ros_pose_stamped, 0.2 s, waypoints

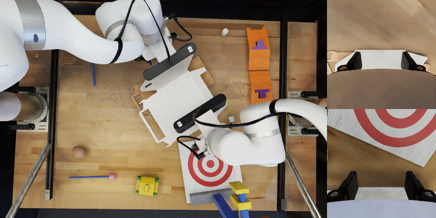R -91 -137 93, 0 1 -100, -55 84 1, 71. L 196 42 87, -11 -9 -99, 55 -84 1, 70. Camera -20 20 860, 3 0 -100, 2 -100 0
right_pose: {position: {x: -0.0914, y: -0.1369, z: 0.0929}, orientation: {x: -0.285, y: 0.959, z: 0.006, w: 0.003}}
right_gripper: {position: 0.0707}
left_pose: {position: {x: 0.1963, y: 0.0420, z: 0.0872}, orientation: {x: 0.956, y: 0.285, z: -0.067, w: 0.027}}
left_gripper: {position: 0.0704}

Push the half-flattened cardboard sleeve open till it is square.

right_pose: {position: {x: -0.0914, y: -0.1384, z: 0.0685}, orientation: {x: -0.285, y: 0.959, z: 0.002, w: 0.003}}
right_gripper: {position: 0.0697}
left_pose: {position: {x: 0.1946, y: 0.0447, z: 0.0524}, orientation: {x: 0.956, y: 0.284, z: -0.068, w: 0.022}}
left_gripper: {position: 0.0699}
